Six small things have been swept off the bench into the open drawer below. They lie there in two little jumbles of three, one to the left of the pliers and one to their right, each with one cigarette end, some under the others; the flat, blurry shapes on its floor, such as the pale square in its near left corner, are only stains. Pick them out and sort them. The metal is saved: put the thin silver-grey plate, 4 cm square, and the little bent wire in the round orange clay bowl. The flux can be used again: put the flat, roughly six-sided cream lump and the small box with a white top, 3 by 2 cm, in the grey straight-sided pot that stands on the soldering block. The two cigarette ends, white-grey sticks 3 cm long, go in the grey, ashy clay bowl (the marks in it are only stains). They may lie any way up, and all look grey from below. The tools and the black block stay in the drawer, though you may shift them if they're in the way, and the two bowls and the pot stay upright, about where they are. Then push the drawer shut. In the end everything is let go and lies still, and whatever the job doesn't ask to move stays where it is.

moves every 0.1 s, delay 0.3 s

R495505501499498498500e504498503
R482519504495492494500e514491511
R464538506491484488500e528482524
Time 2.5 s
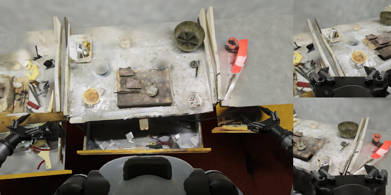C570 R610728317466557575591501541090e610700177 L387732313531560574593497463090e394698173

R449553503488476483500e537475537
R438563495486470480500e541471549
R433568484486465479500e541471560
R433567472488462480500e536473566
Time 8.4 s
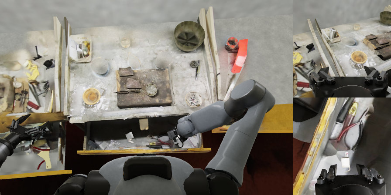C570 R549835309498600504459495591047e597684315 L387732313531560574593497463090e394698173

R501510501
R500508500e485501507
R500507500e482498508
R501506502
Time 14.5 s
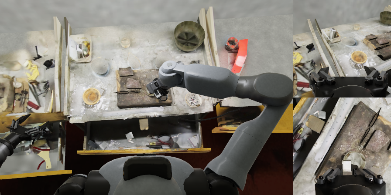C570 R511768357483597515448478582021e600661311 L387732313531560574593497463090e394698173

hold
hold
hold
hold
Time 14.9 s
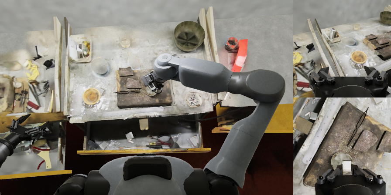C570 R507767362482597515449478583021e596663314 L387732313531560574593497463090e394698173

R500506499
R500512498
R500515498
R502515498
R504515498
R503513498
R503511499e497496501
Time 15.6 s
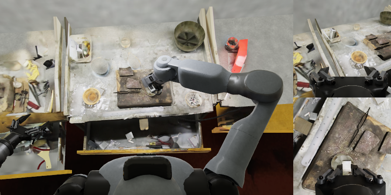C570 R506771362481597515449477583021e596665314 L387732313531560574593497463090e394698173

R503510499e496494501
R503506500500501499514
R503503500500501500510
R502502500500500500508
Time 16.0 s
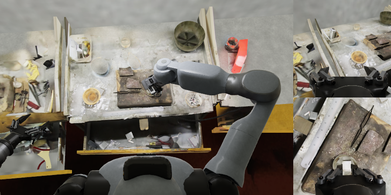C570 R507775361481597515449477583021e595666315 L387732313531560574593497463090e394698173

R503502499
R502502499
R502502499
R503502499
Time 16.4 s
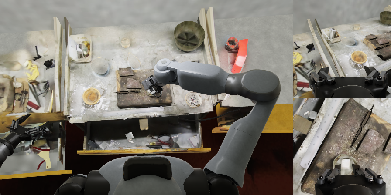C570 R507775361481597515450477583030e595665315 L387732313531560574593497463090e394698173

R503496499
R503490499
R502486499
R500487499
R499488500
R500488500e498485498
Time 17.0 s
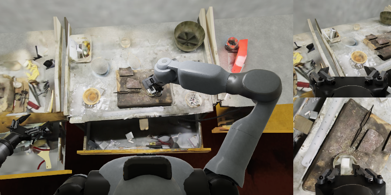C570 R507773361481597515449478583030e595664314 L387732313531560574593497463090e394698173

R501492500e498487498
R502499500
R503503498
R502502498
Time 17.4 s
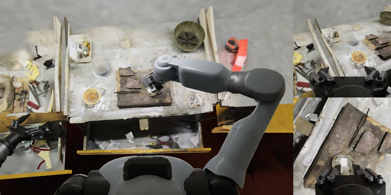C570 R507768362481597515450477583030e595660314 L387732313531560574593497463090e394698173

R502502498
R502502499
R502502499
R502502499
R502502499
R502502499
R502502499
R501501499
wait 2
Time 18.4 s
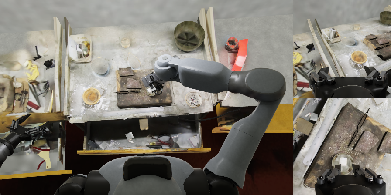C570 R507768361481597515449477583030e595659314 L387732313531560574593497463090e394698173

hold
R500502493e501498499
R499505475498499501500e503493497
R500509449496498502500e505486493
R505512429494498501500e507481490
R511513413492498500500e508479488
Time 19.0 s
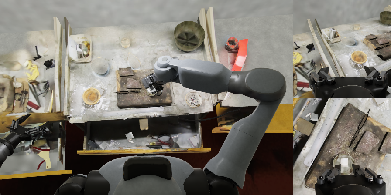C570 R507768359481597514450478583030e595658313 L387732313531560574593497463090e394698173

R517511410491499500500e508479487
R521508415491500499500e508481487
R520505430493500498500e506485489
R513502455496500499500e504491493
